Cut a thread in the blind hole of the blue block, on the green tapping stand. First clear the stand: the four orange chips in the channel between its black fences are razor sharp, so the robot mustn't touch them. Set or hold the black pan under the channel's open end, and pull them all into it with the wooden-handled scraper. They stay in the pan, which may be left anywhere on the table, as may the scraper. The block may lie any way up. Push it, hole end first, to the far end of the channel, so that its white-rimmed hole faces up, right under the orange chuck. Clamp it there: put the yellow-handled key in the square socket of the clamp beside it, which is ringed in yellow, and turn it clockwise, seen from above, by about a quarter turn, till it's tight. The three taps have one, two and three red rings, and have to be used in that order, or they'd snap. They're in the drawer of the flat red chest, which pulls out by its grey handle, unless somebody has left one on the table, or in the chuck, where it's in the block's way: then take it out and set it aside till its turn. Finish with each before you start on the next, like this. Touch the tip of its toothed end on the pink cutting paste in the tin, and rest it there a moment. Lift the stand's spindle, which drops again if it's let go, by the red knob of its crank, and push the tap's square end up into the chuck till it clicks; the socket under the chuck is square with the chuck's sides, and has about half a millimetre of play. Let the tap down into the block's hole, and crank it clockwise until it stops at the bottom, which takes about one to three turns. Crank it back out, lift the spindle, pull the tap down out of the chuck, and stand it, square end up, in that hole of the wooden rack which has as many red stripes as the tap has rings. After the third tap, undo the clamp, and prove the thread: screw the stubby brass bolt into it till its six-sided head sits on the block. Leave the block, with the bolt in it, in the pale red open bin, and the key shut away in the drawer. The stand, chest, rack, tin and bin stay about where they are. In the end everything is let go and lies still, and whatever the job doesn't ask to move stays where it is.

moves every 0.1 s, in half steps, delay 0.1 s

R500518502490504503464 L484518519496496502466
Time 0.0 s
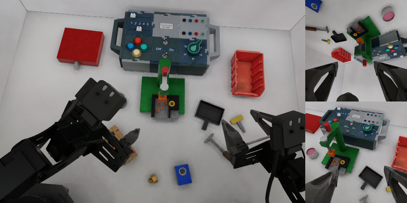C574 R556623278473555579595505530070 L492621276546579541427506568071

R498538502480508504464 L467536537492490505466
R498552504474510504477 L454544554490484505478
R498536504482506501495 L467530539492488503495
R496532504482504501500 L467530539492488503500
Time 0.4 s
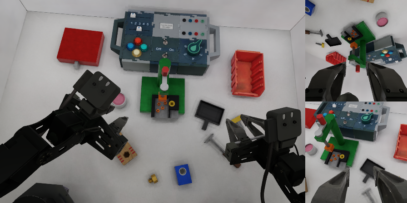C574 R556630278475563573597511524035 L487627281541582540424506565038

R495534506480508504500 L463536543492488503500
R495540510476510504500 L454542554492484505500
R495522510486506503500 L465530541494486502500
R495526508484506501500 L469530539494488502500
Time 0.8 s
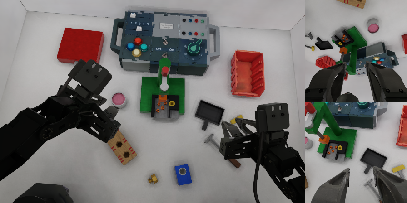C574 R556638278477572565597515517035 L481634288536585538420507559037

R495530510482510501500 L466534545492488503500
R495538512478512502500 L454540556490484505500
R493524511486506501500 L468520545496488502500
R493522511486506499500 L470518547498488500500
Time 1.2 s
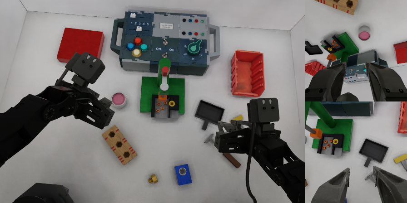C574 R556645279481580557598518508035 L474642295530589534416508553037

R493532509482510499500 L468524553496488502500
R493540509478510500500 L457532564494484502500
R493524511486506499500 L468516549498488502500
R495526510486508499500 L468518547498488502500
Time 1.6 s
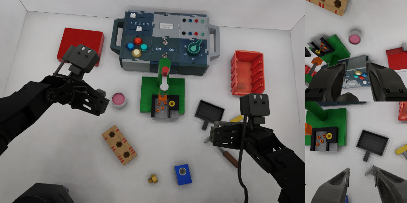C574 R556653279484586548598518500035 L468649302525592531412508547037

R493532513484512499500 L466522553496488502500
R493540511480512498500 L457532562494486504500
R493524511488506497500 L466518549498488502500
R493528511488508497500 L468518549498490502500
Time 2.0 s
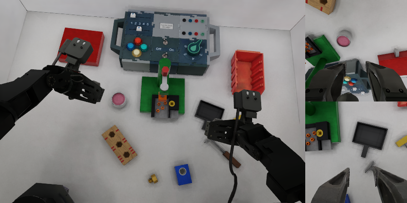C574 R556660280488592538598517490035 L462656309521594528409508541037

R493534511484512497500 L464522555498488504500
R493544513482512495500 L453530562497486506500
R493526511488508497500 L466516547498488504500
R493530511488508497500 L466516549498488502500
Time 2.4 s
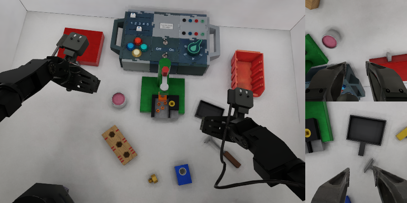C574 R556668280493596529597513480035 L456663316516596525407506536037

R491536513486512495500 L464522553496486502500
R493546511483514493500 L453530562494484504500
R493530509490508495500 L464514547498486504500
R491532511490510495500 L464514549498488504500
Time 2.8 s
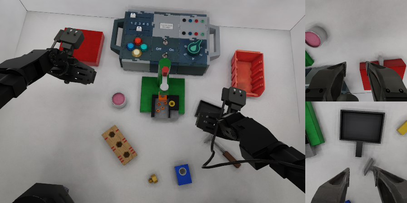C574 R556676281498598519595508471035 L450670323511597521405505529037

R491540515487512493500 L464518555498488504500
R491546515485514491500 L455524558496484504500
R493532513492510495500 L462512547498486504500
R493512511 L468506545500488502500
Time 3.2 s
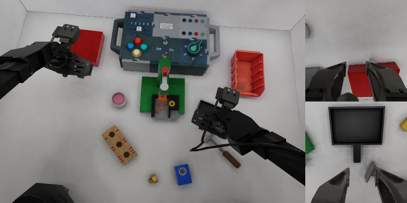C574 R555684282503599510592500462035 L444677330507598517403503523037

R495496508 L473504540500490502500
R493492509 L475500538500492502500
R493490511 L475498534500492502500
R493490511 L481492532502492502500
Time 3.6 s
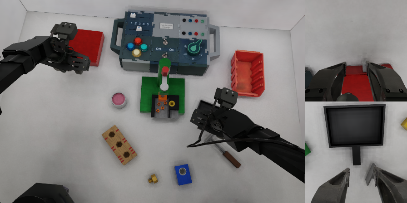C574 R555686282504600508592499460035 L440681335504599513402502519037

R493488509 L482490530504492502500
R493490507 L486486527504494502500
R495492506 L484486525504494502500
R498494504 L484486525504494500500
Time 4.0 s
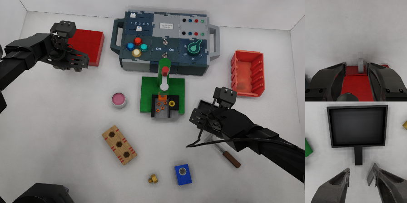C574 R555686282504600508592499461035 L438683337503599512401501517037

R500494504 L484484525504492500500
R500494502 L488484521504494500500
L492480519506496500500
L493476517506496500500
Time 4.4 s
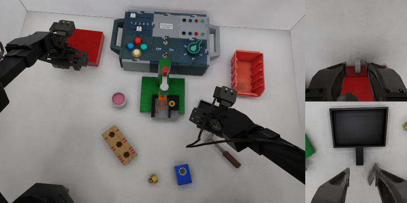C574 R554685283504599509592500461035 L437685338502599510401500515037

L493474517506496500500
L493474515506498500500
L493474517508496499500
L495476514506496500500
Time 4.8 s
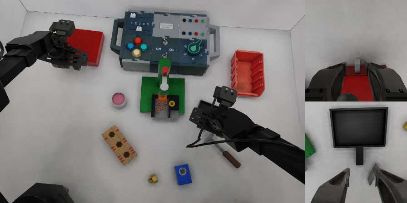C574 R554685283504599509592500461035 L437685339502599510401500515037

L499476512506498500500
L499480508
L500486504
L500494502
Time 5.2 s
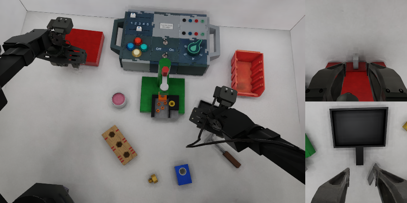C574 R554685283504599509592500461035 L436683340502599513401500514037

hold
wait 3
R500516502 L500516504
R500530504 L500528506
R502538502 L500538506
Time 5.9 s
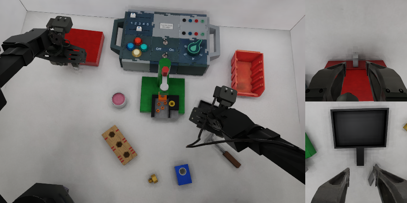C574 R554685284504599510592501461035 L436682341502599514401500514037

R504530500 L502540498
R504526500 L500538498
R504524500 L502540498
R504526500 L500538498
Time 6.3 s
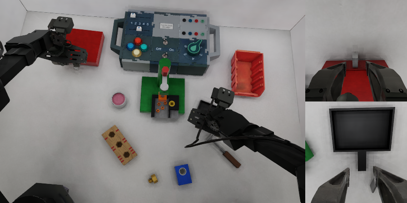C574 R554689284504599510592501462035 L436685342502599515401500514037

R504524502 L500538498
R506526500 L500536498
R506524500 L500540496
R506522498 L502536494
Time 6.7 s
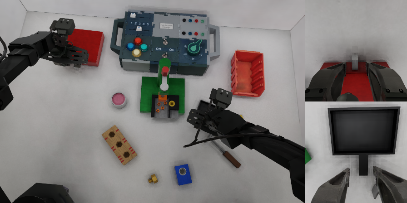C574 R554693284503599510593501462035 L436688343502599515401500514037

R506516498 L502528494
R506510498 L502522494
R506508498 L502522494
R508508497 L502520494
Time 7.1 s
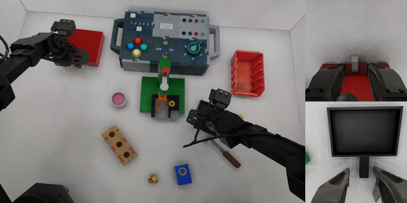C574 R554694284503599510593501462035 L436689343502599515401500514037

R508510495 L501522492
R506506498 L502516494
R504504496 L502510496
hold
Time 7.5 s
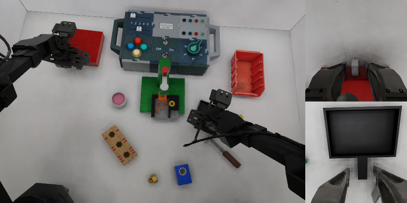C574 R554695284504599510592500461035 L436692343502599513401500514037

hold
hold
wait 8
R500502500498500498465 L500500498500500500463
R500502500498500498465 L502500500500498500463
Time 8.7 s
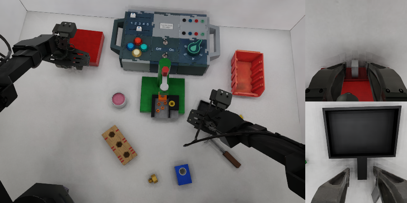C574 R555695284504599509592500461028 L436692343502599513401500514030

R500500500500500498479 L500500498500498500477
R498498502500500500487 L498500500500500500489
R498500502500500500487 L498500500502500500489
R498500502500498500487 L500500500500500500489
